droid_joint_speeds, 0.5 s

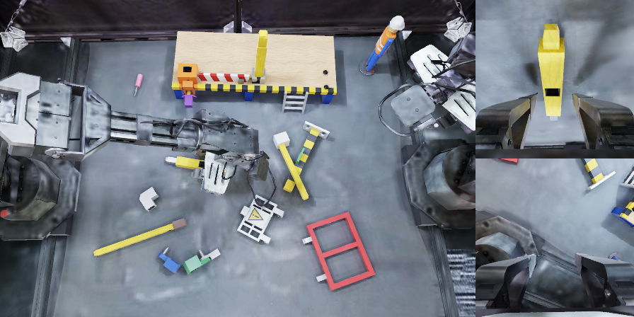R joints -34 -37 37 0 88 -61, 93 -326 211, 1 1 -100, 88 47 1, 47. L joints 5 35 -4 8 86 13, 61 103 24, 10 47 -87, -98 20 -1, 39. Camera -177 20 787, 31 -1 -95, -3 -100 0

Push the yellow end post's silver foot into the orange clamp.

[0.00, 0.00, 0.00, 0.00, 0.00, 0.00, 0.23, 0.00, 0.00, 0.04, 0.00, -0.04, 0.00, 0.35]
